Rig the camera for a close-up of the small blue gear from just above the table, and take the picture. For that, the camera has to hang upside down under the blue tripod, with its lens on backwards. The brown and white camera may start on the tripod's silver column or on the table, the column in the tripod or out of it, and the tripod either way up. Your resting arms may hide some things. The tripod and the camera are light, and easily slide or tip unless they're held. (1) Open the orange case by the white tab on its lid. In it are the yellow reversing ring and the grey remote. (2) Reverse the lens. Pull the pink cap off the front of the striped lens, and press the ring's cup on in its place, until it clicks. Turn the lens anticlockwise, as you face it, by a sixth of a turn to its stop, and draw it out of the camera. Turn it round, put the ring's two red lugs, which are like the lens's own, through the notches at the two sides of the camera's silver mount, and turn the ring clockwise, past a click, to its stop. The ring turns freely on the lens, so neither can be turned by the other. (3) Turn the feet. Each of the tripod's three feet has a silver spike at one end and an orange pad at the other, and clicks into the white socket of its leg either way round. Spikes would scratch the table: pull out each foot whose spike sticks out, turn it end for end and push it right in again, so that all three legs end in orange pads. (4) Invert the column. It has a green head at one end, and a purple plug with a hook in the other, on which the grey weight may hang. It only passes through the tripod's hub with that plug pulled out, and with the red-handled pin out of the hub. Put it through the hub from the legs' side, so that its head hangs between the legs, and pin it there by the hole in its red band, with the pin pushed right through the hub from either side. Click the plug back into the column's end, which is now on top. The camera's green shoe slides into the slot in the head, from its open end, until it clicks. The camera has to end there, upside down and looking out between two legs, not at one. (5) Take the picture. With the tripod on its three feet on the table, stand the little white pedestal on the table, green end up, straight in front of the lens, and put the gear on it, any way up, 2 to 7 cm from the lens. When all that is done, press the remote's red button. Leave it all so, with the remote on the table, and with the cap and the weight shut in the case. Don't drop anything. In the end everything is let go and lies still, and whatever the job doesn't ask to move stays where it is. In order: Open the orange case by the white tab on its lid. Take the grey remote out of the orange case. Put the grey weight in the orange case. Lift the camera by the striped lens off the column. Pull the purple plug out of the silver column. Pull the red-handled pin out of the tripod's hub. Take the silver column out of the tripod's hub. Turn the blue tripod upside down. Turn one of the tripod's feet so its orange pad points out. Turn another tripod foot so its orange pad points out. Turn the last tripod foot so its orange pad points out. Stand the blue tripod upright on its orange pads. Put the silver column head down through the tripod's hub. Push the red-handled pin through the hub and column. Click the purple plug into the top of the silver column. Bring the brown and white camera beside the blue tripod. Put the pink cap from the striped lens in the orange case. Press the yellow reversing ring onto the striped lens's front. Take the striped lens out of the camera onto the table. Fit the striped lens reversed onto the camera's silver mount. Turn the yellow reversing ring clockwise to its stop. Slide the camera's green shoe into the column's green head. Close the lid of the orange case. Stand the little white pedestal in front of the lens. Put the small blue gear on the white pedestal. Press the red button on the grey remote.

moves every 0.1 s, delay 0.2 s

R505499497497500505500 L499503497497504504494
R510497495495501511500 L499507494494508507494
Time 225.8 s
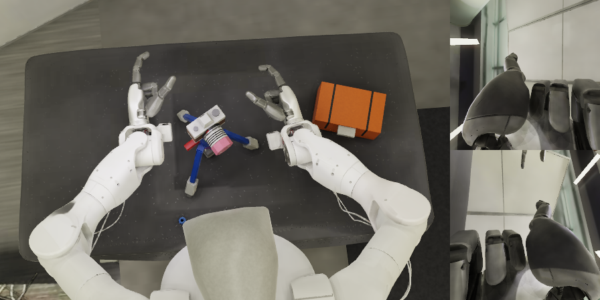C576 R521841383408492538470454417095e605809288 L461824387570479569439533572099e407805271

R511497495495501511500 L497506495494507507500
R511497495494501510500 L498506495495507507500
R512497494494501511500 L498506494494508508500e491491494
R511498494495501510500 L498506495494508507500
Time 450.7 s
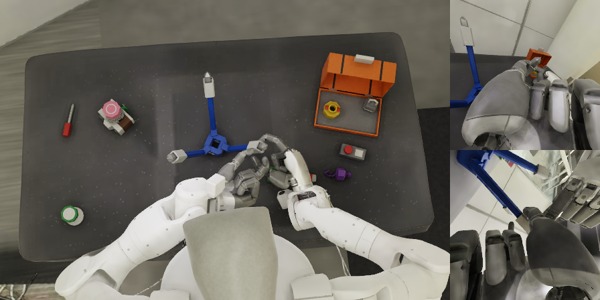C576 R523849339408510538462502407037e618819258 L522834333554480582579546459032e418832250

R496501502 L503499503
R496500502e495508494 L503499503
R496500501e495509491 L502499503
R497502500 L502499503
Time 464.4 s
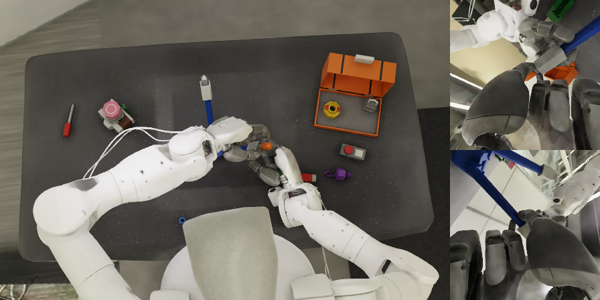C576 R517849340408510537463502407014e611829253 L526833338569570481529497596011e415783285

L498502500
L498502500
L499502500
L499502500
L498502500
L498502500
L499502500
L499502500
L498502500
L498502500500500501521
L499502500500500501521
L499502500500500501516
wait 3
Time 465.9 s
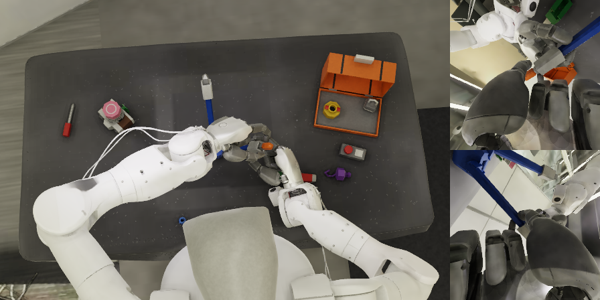C576 R518850341408510538462501407014e611829253 L525833338569570481529497596027e414782285

hold
L502495499499500499500
L505490498
L503493499
L504493499500500498500
L505489498499500497500
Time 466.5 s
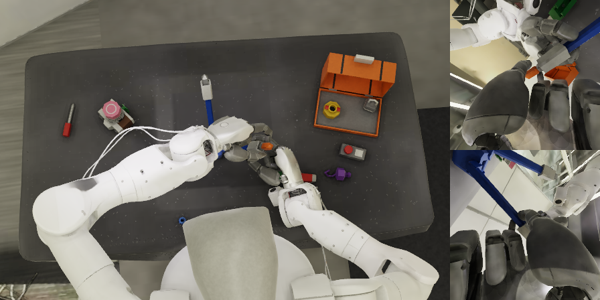C576 R518850341408510538462502407014e611829253 L527831337569570481529498596027e415782285

L504492499
L501498500
hold
hold
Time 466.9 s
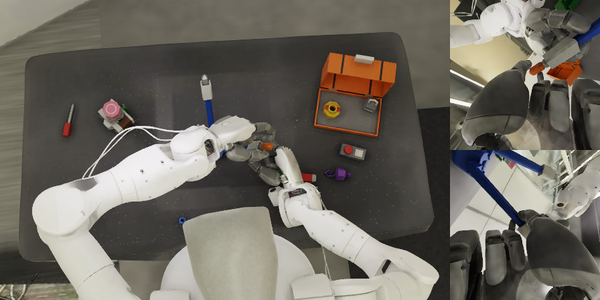C576 R518850341408510538462502407014e611829253 L528828337571568480529498596027e415782286

hold
L500501501
L501502501
L501502500500500500471
L500500500500500500471
L500500500500500500488
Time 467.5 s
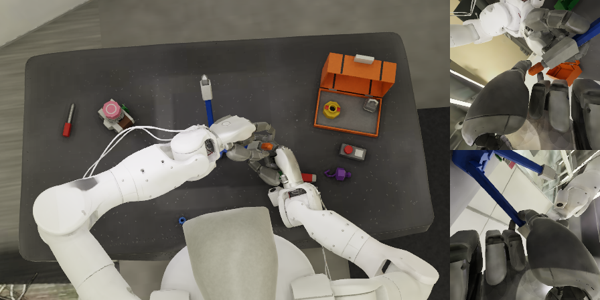C576 R518850341408510538462502407014e611829253 L528829337571568480529498596014e415782286

L500500500500500500488
L500500500500500500488
L499502501
L498503501
L498504501
L498505501
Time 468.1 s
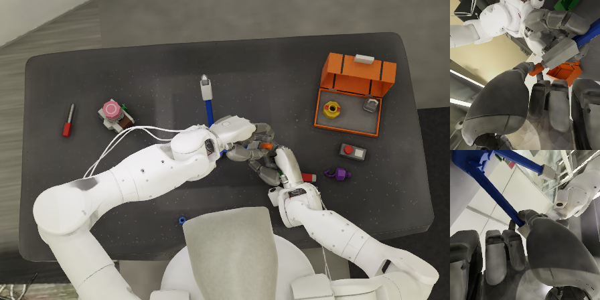C576 R518850341408510538462501407014e611829253 L528829337571568480529498596014e415782286

L498505501
L497505501
L497505501
L497506501
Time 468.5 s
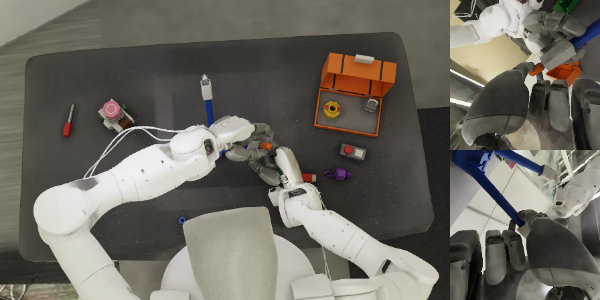C576 R518850341408510538462501407014e611829253 L528830337571567480529498596014e415783286

L497505501
L497505501
L498505501
L498505501
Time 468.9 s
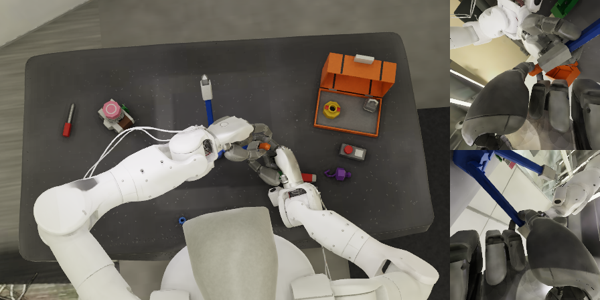C576 R518850341408510538462501407013e611829253 L527832338571567480529498596014e415783285

L497505501
L497506501
L497505501
L498503501
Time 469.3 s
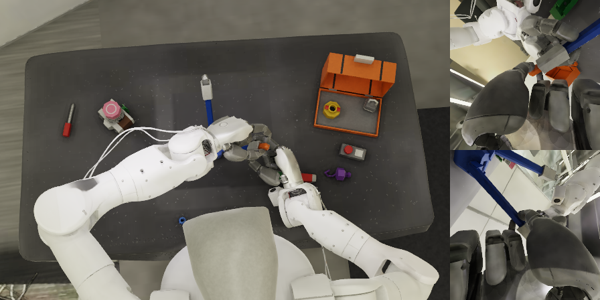C576 R518850341408510538462501407013e611829253 L526833338571567480529498596014e415784285

L498503501
L498503501
L498503501
L498503501
L498503501
L498503501
L498503501
L498503501
L498503501
L498503501
L498503501
R500500500500500500526 L498503501500499501521
R500500500500500500526 L498503501500499501521
R500500501500500500519 L499503501500500501515
R501502501
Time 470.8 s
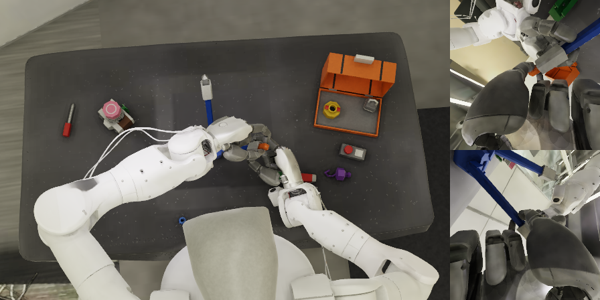C576 R517849340408510537463502407032e611829253 L526834338571568480528498596028e415784285

hold
hold
hold
R501502500
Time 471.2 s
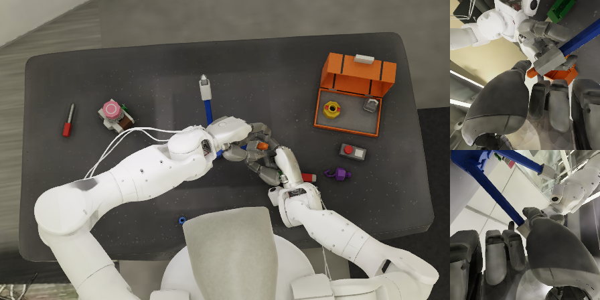C576 R518849341408510537463502407034e612828253 L526834338571568480529498596029e414783285

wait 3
R505500498 L496496501
R511499496 L492493502
R513499495 L491491503
R509500496 L493493502
R509500496e504499489 L493493502
R512499495e505498487 L492492502
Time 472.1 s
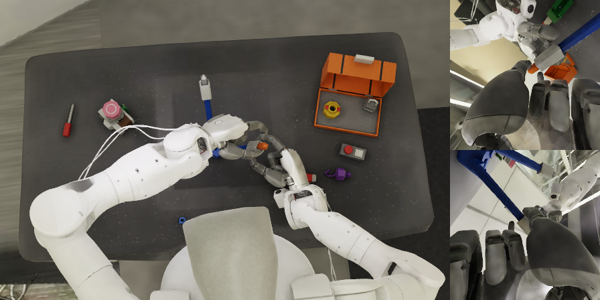C576 R522849339408510538462502407034e614826250 L523831339570568480529498596029e413782284

R513499493 L491491503
R509499495 L494494502
R509500496499501499500 L494494503502498499500
R512500495499502498500 L493492504503497497500
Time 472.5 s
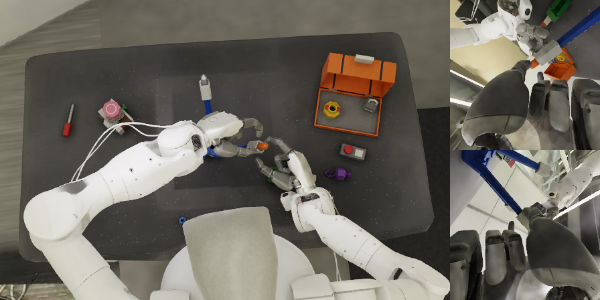C576 R527849337408510537463502407034e617824247 L520828340571568480529498596029e410781282

R513501494499503498500 L492490506503497497500
R513501494499503498500e506494488 L493491505503497497500
R513501494499502498500e505495487 L493491505503497497500
R513501494498502498500 L492491505503497497500
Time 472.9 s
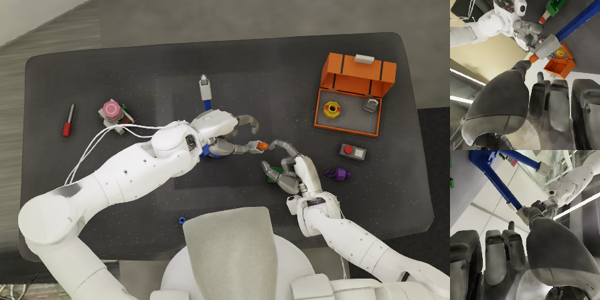C576 R532848335410513541459502409034e620820244 L517824342574566486525493597029e408780280

R513500494498502498500 L492490505503497497500
R511501495499502498500 L493492505503498497500
R511501495499502498500 L493492505503498497500
R512500494499502498500e504494488 L492491505503497497500
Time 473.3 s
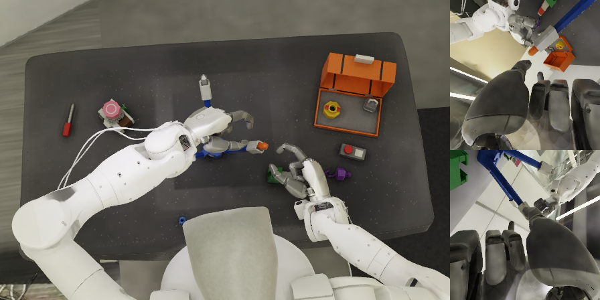C576 R537849332411516543457501410034e623817240 L514821343577563491521488597029e406780278

R513500493499502498500e504494486 L491489506504497496500
R512501493498503498500 L491489506504497496500
R512501494498503498500 L492490506504497497500
R513501494498502498500 L492490506504497497500
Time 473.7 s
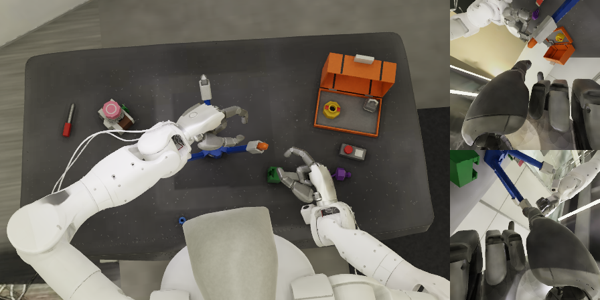C576 R542848330413520546453500411034e625813237 L510817346580559497517482597029e404780276

R512500494498502498500e503493489 L492491505503497497500
R508500495498501499500e500498487 L492491505503497497500
R504501496497501501500 L492490505503497496500
R504500497497501501500 L491490505503497496500
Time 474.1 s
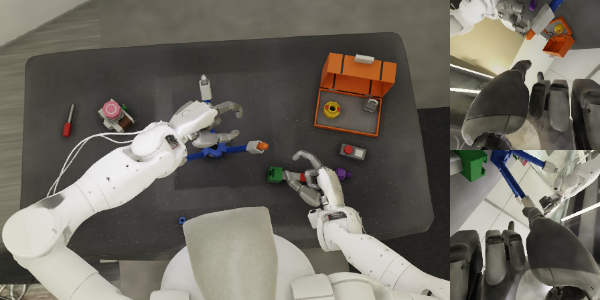C576 R547849328415523547451499413034e627809234 L507813348583556504512476596029e402781273

R504500497497501501500 L491490506504497496500
R504500496497501500500e500498490 L491489506504496496500
R504500496496501500500e499499488 L491490506503496497500
R504501496496501501500 L492491505503497497500
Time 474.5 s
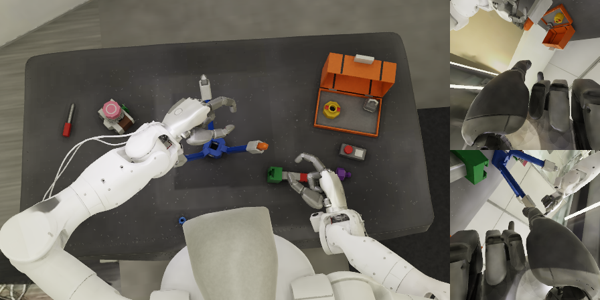C576 R548848326415524547450495414034e628808232 L504808350586551510506471595029e400781271

R501500498497500502500 L492491505503497497500
R497500499496499502500 L492490505503497497500
R496499499496499503500 L491489506504497496500
R497499499496500503500e496505492 L491490506504497496500
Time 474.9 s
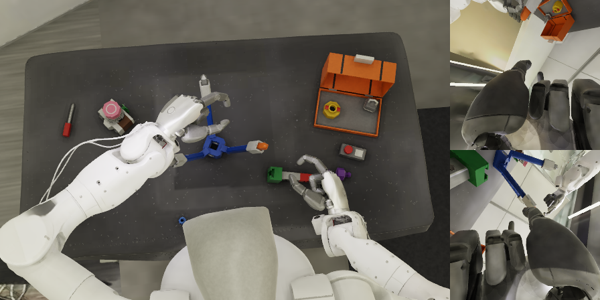C576 R549848325415525546450488414034e628807229 L501804352587547516501466594029e399781270

R497499499495500503500e496505491 L491490506503497496500
R497500499495500503500 L491489506503497496500
R497500499496500502500 L492491505503497497500
R496500499496499502500 L492491505503497497500
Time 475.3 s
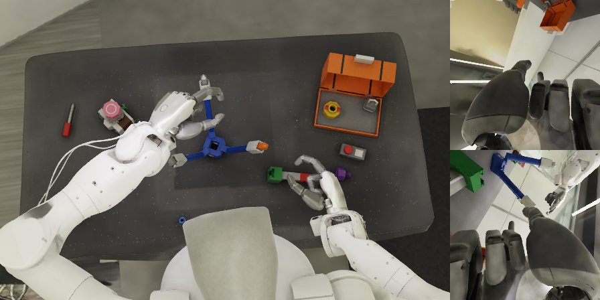C576 R547848325414524544451481415034e627808228 L497800354589541522495461592029e398781268

R496500500496499503500 L492490505504497497500
R496499500496500503500 L491490506504497496500
R496499499495500503500 L491490506503497496500
R496499499495499503500 L491490506503496497500
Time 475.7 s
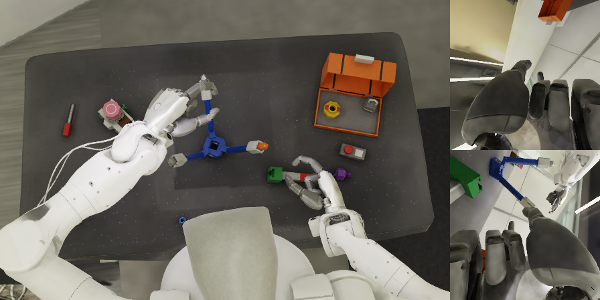C576 R546848325412523542453474416034e627808228 L494796357589535528489457589029e397782267

R496499500496499503500 L491489506504496497500
R496499500496500502500 L492491505503497497500
R496499500496500503500 L492491505503498496505
R496500499496499503500 L492490505503497496505
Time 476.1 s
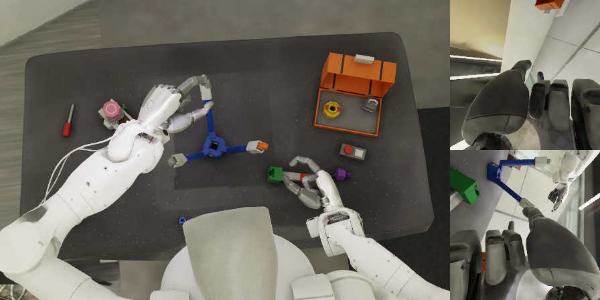C576 R544848324411523540454466418034e627808229 L490792359589530533483453587029e396782266

R496500499495499503500 L491490505503497497500
R496499500495499503500 L491490506503497497500
R496499500496499503500 L491490506504496496500
R496499500496500503500 L491490506504496496500
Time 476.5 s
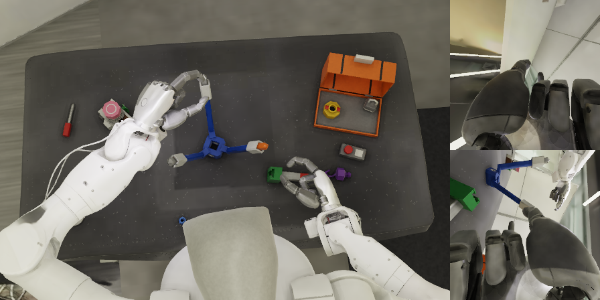C576 R542847324410521537457458420034e627808229 L487787361589524538478450584033e396783266

R496499500496500502500 L492492505503497497500
R495499499495499503500 L490494504503497497500
R495499499495499504500 L487495503503496497500
R495499500495500503500 L486495503502496498500
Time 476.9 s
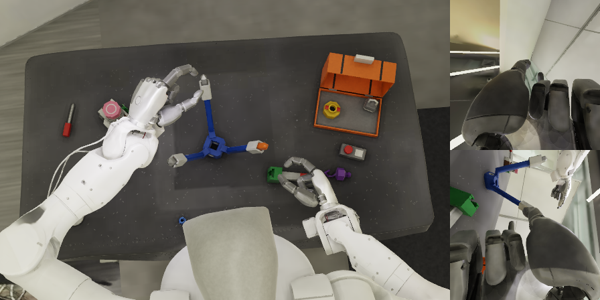C576 R541847324408520535460451423034e627808229 L483784363588517543471447580033e396783265

R495499500495500503500 L487495503502496498500
R495499499494499504500 L486495504503496497500
R496499499495499503500 L488496503502497498500
R496499500496500502500 L488500501501496499500
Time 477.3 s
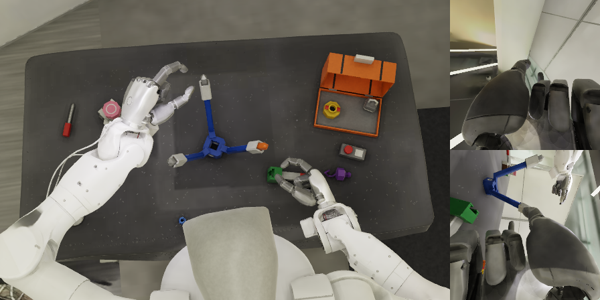C576 R538847323407518533463443427034e627809230 L478782364586513549465445576033e395784263

R496499500496500503500 L487503500501496499500
R496499499496499503500 L486505499500496500500
R496499499496499503500 L486504499500496500500
R496499500496499503500 L485504499501496500500
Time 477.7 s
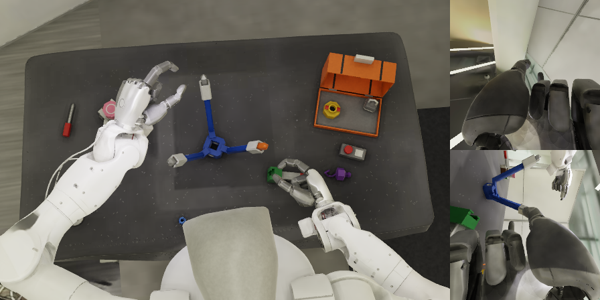C576 R537847323406516531466437430034e626810230 L473783364584511553461444573033e394784261

R496499500496500503500 L486504499501496500500
R496499500496500503500 L486504499500496500500
R498499500497500502500 L491503500
R498499500497499501500 L491504499500497500500e498506494
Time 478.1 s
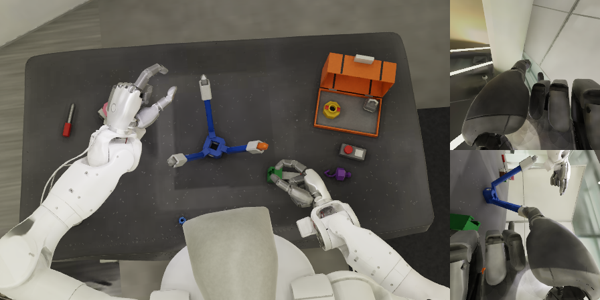C576 R535846323405514530469432434034e626811230 L467784364581511558457444571033e392784258

R497500500497499502500 L488505498500497500500e497507492
R496499500497500503500 L486507499500496500500
R496500499496500503500 L487506499500496501500
R496499499496499502500 L486506498500496501500
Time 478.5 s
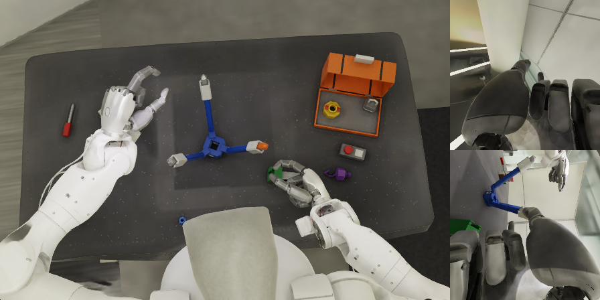C576 R534846323405512528472428437034e626811231 L463786363578511561454443569033e391785255

R496499500496499502500 L486506498500496500500
R496499500496500502500 L487506498500497500500
R497500499496500503500 L487506498500497500500
R497500500496500503500e502497506 L486506498500496500500
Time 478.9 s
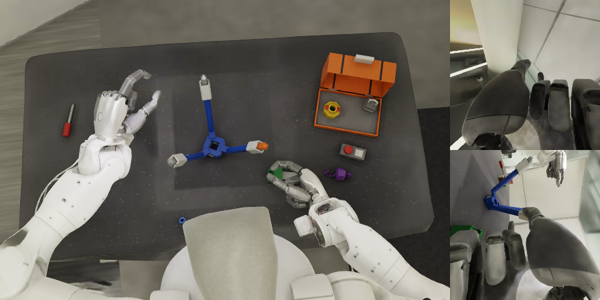C576 R532846323404511527475423441034e625812232 L458789362575512565452443566033e390785252

R497500500496499502500e503496508 L486506498500496500500
R497499500497499502500 L486506499499496501500e498506491
R496499500496500503500 L487506498499496501500e498506491
R496499500496500503500 L487508498499497500500
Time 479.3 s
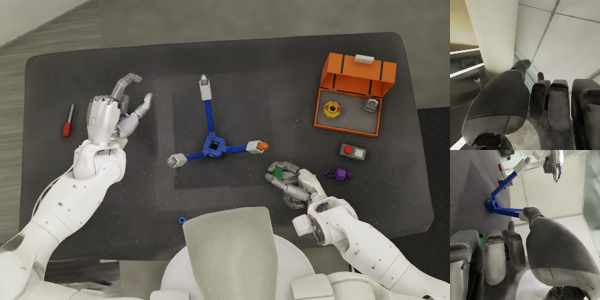C576 R531846322404508525478419445034e626812233 L452791362572512569449442564033e389786250

R496499499496499502500e503497507 L486505498500497500500
R496500499496499502500e504495509 L486505498500496500500
R497499500497500502500 L487506498500496500500
R497499500497500502500 L487506499500496500500
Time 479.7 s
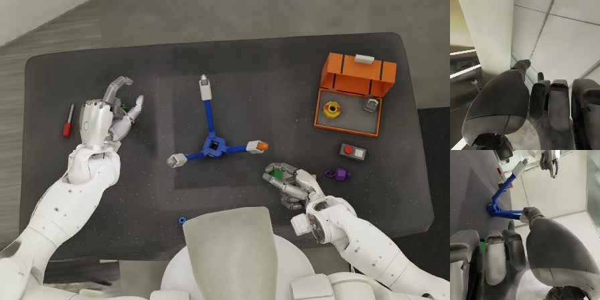C576 R529845322403506524482415450034e626812235 L447793361568513572446443562033e388787246

R497500500496499503500 L486506498500496501500
R496500500496499503500 L486506498500496501500
R496499500496500502500e503495509 L486506498500496500500
R497499500496500502500e505493511 L486506498500497500500e499506493
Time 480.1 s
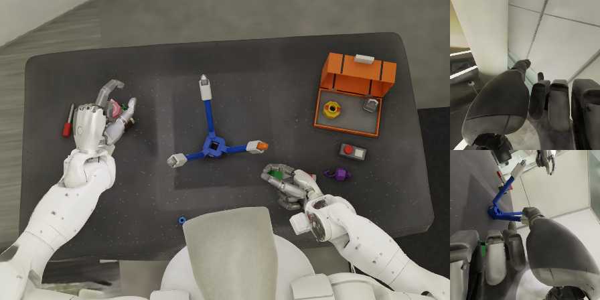C576 R528845322403504523486412455034e626812237 L441796360564514575443442559033e388787244

R497499500497499502500 L486506498500497500500e499506492
R497500500496500503500 L487509498499496500500
R497500500496500503500 L487505498500496501500
R496499500496499502500e502495508 L486505498500496501500
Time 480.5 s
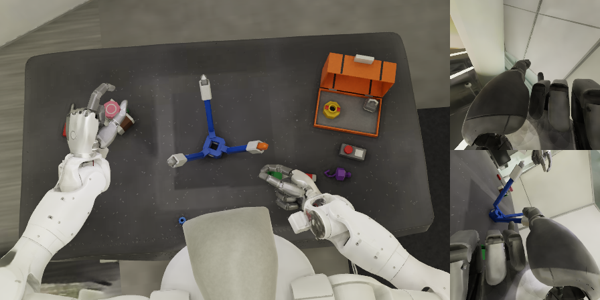C576 R527845322403502523489409460034e626811239 L436798359561514578441442556033e387788242

R496499500496499502500e503494510 L486506498500496500500
R497499500497500502500 L487506498500497500500
R497500500496500503500 L487506498500497500500
R497500500496500503500 L486506498500496500500
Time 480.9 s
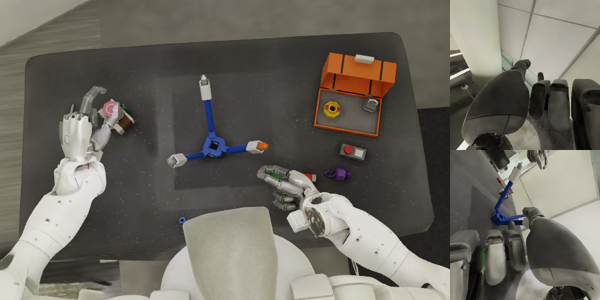C576 R525845321402500522493407465034e627811241 L431801358557514581439442553033e387787240

R497499500496499502500e502495508 L486506498500496501500
R496499499496499502500e503493510 L486506498500496501500
R497499500497500502500 L487506498500496500500e500505494
R497500500496500503500 L488507498500497500500e500506494
